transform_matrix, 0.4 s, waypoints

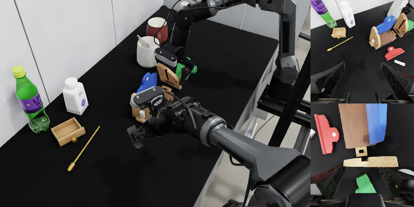R 351 -128 61, 5 26 -96, 99 -14 1, 86. L 264 177 145, 52 -28 -81, -48 -88 0, 99. Camera -2 635 787, 33 -61 -72, -88 -48 0
right matrix: 0.133 0.990 0.052 0.351 0.955 -0.142 0.262 -0.128 0.266 0.015 -0.964 0.061; gripper: 0.086
left matrix: 0.710 -0.476 0.519 0.264 -0.387 -0.880 -0.277 0.177 0.588 -0.004 -0.809 0.145; gripper: 0.099

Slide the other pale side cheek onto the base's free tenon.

right matrix: 0.125 0.991 0.045 0.350 0.954 -0.132 0.270 -0.119 0.274 0.009 -0.962 0.050; gripper: 0.045
left gripper: 0.100
